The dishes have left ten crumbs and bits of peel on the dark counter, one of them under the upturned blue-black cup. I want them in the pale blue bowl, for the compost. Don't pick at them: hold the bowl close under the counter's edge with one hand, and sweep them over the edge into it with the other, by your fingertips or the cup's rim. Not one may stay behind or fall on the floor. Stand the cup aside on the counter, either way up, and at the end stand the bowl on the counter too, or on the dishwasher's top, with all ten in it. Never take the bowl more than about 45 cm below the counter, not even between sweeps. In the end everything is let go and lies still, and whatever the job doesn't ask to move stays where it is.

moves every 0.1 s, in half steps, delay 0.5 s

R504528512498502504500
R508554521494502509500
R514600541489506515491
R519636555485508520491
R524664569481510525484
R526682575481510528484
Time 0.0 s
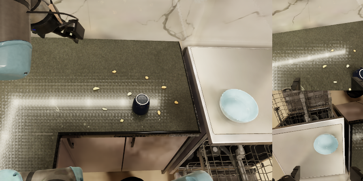C556 R644611315506587550401500512087 L463614362506588547599499488088

R527692579479510529482
R526698582479512529487
R526700582476512529484
R526702582476512529488
R527702584476512529485
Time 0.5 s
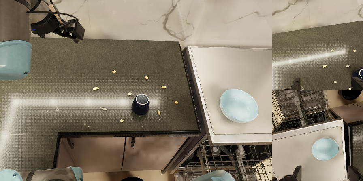C556 R647629322499590543402491516078 L463614362506588547599499488088

R528700588475512527489
R532694597474512528488
R536686607474512528491
R540672616474512528492
R543660624474512526495
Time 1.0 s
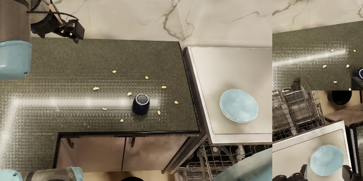C556 R651659335487593533405478524063 L463614362506588547599499488088

R539630614479510522500
R536606602481508518500
R525572573486506512500
R516544547491504509500
R508524526495502503500
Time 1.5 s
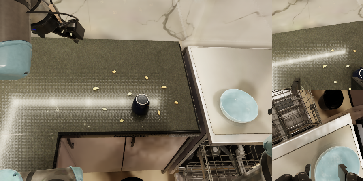C556 R656684348476594523411469532051 L463614362506588547599499488088

R502512513
R500506507
R500504503
hold
hold
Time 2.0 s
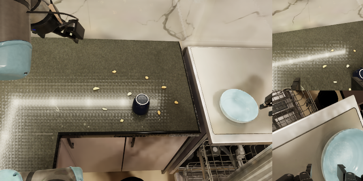C556 R661699362468593516415465539049 L463614362506588547599499488088

hold
hold
hold
R491524501
R482550505
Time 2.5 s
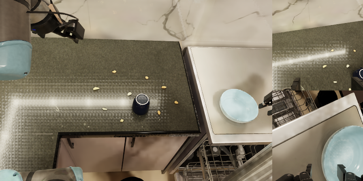C556 R661700363468593515415465540049 L463614362506588547599499488088

R473572507
R467586509
R473568507500500503460
R481548504500500503460
R490528503500500503460
R493514500
R496508501500500500460
R497504500500500500475
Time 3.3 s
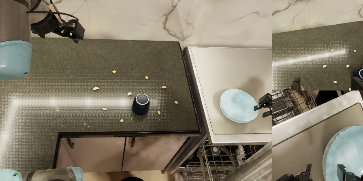C556 R659707364468594515415465539049 L463614362506588547599499488088

R498500501500500500490
R500498500500500500491
R500498500500500500492
hold
hold
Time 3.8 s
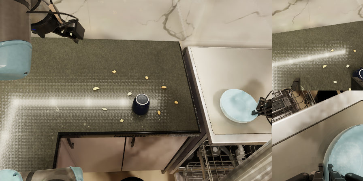C556 R657712364467593515415464539009 L463614362506588547599499488088

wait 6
R496468498
R491438494
R449426473
R409422451
R364442429
R334462414
R315478405
R306490399
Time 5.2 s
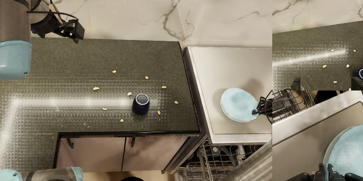C556 R656709364467593515415464539008 L463614362506588547599499488088

R302494397
R301498396
R300500394
R300500394
R298500395
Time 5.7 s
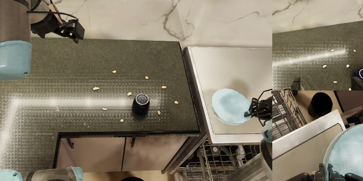C556 R634700352468593515415464539008 L463614362506588547599499488088

R298500395
R297500394 L519524499500506500500
R299500392 L537548496502512499500
R299500392 L567588494502522499500
R300500394 L590620493503528498500
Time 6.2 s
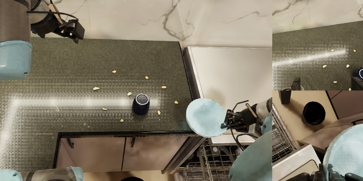C556 R604699337468593515415464539008 L463614362506588547599499488088

R301506396 L611646490503536498500
R301510396 L622662489505538497500
R308532405 L630672489505540497500
R313554416 L634676489507542495500
R330586436 L636678487507542495500
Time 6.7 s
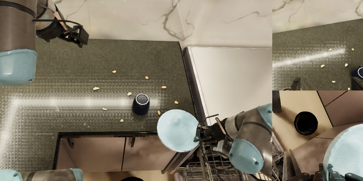C556 R573699321468593515415464539008 L468621361509588547598499482088

R346612452 L634678486507542495500
R365634468 L636678485509542496500
R377648479 L635678483509542496500
R386654485 L631674484512540496500
R391658489 L628670483512540496500
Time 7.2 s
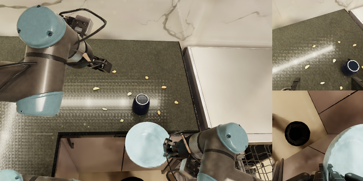C556 R544703308468593515415464539008 L487646360521586546593498462088

R404642489 L610646486512534496500
R417626490 L593624486509530496500
R443588492 L565586488508520497500
R464558494 L540554491503512498500
R481532494 L523530494502506499500
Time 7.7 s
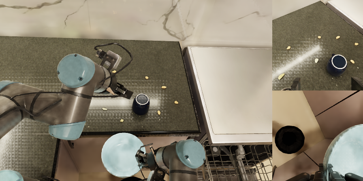C556 R525723305468593515415464539008 L507673359532583545582499443088

R490516497 L510516497
R496508498 L506508498
R499506498 L502504499
hold
hold
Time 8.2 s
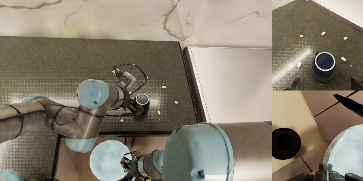C556 R515738304467593515415464539008 L518687358539581544575500434088

hold
hold
hold
hold
R500498510 L512524514
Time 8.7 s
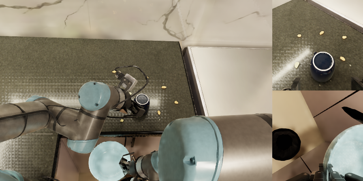C556 R515739304467593515415464539008 L519688357539581544575500434088

R499498520 L524550527
R498498531 L540578543
R498498538 L551600555
R497498541 L555608557
R498498543 L556612558
R499498533 L546594548
R499498523 L537574538
R498498514 L525550524
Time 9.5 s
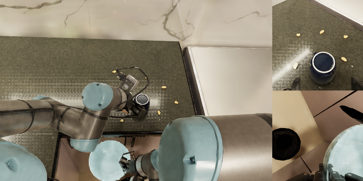C556 R515739306468593515415464539008 L522695361539581544575500434088

R499500508 L515530514
R499500506 L509516509500500500460
L505508504500500500460
L502504503500500500460
hold
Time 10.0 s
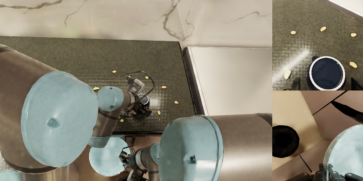C556 R514739311468593515415464539008 L529709368539581544575500434088

R499500496 L501500502500500500460
R500500497 L500500500500500500460
L500500500500500500460
L499500498500500500460
hold
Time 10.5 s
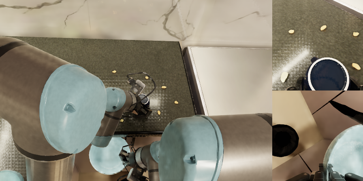C556 R514739312467593515415464539008 L530711369539581544575500434074

hold
hold
hold
hold
hold
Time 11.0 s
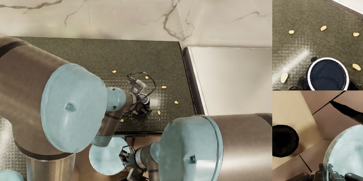C556 R514739311467593515415464539008 L530711369539581544575500434074

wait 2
L501496502500502503490
L504490502496504505490
L507490507490510510490
L513488511484514516490
L516488513479518519490
L519488516477522523490
L500492497479518522490
L480496482481512521490
L457496460481508521490
L440496447479504522490
L425494435481504521490
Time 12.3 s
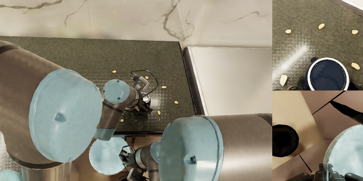C556 R514739312467593515415464539008 L531710370535587535571500429074

L416494427484504519490
L411496423489506515490
L409496423491508511490
L411498426498508504490
L412500428502508499490
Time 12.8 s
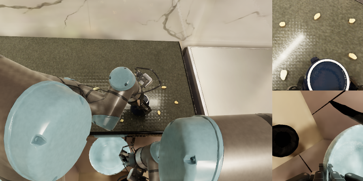C556 R514739312467593515415464539008 L527710366528593525567500425074

L417500431505502494490
L422500435507496493490
L429500438505480494490
L434500439503464498490
L442500436502440499490
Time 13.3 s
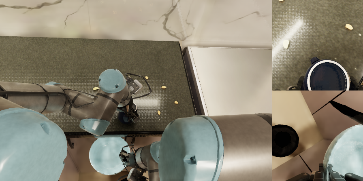C556 R514739312467593515415464539008 L512709354521596518564500423074

L448498434498418501490
L457498435498414501490
L464498439498414501490
L469498436498436501490
L473498434498458501490
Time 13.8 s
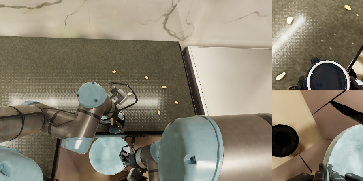C556 R514739312467593515415464539008 L501710344522595522571500429074

L480498448500476500490
L486498463500488500490
L493498480
L496498491
L498498497
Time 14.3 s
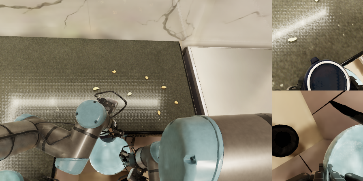C556 R514739312467593515415464539008 L496710335512596527592500460074

hold
hold
hold
hold
hold
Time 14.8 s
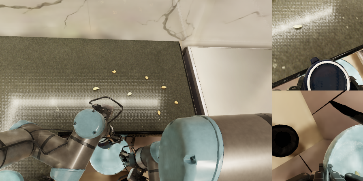C556 R514739312467593515415464539008 L494710329509596528595500468074

hold
hold
L498472511500496500490
L495444521498494501490
L480442573497476500490
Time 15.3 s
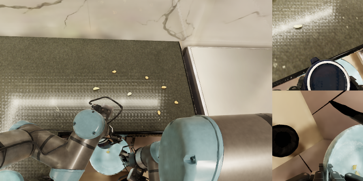C556 R514739312467593515415464539008 L493709329509596528595500468074

L467448619494462499490
L452466661494448499490
L442482688493438500490
L438492703493432500490
L435498710494430499490
L433502714496428501490
L434504715497428500490
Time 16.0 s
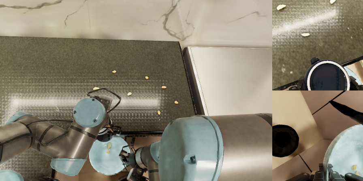C556 R514739312467593515415464539008 L491703339507596527598500478074

L435508713498430501490
L436510707501430502490
L453534658501446502490
L469556608501458502490
L489554550497474500490
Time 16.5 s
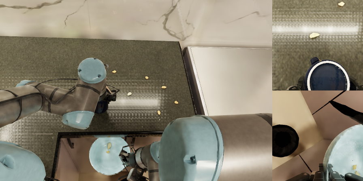C556 R514739312467593515415464539008 L482702370497597525599499514074

L506546508496486498490
L521530468489492495490
L533518442485498493490
L543510416480500489490
L550502401477504489490
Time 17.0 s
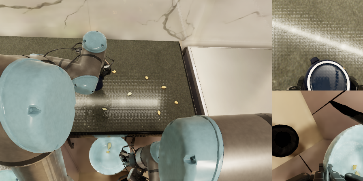C556 R514739312467593515415464539008 L474706395489597523591500542074

L555498390477506489490
L556498385481510491490
L555498380485514493490
L552498380489518495490
L548502378499522498490
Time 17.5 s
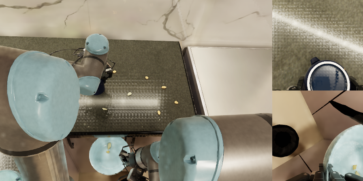C556 R514739312467593515415464539008 L478709388492598516589500545074

L547504379508526504490
L543504377510526503490
L540502376507526503490
L534502383503524500490
L530500386499522498490
